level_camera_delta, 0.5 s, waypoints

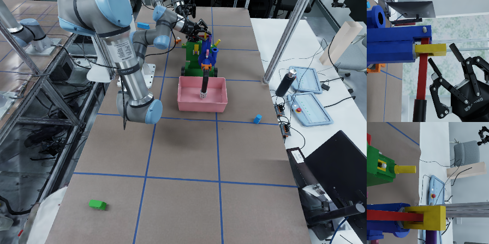R 133 613 1034, 84 51 19, 52 -85 -4, 46. L 16 619 1152, 20 11 -97, -1 -99 -11, 71. Camera 1012, 0 82 57, 100 0 0

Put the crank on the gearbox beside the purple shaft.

R500502500500500500499 L495489531500500500501
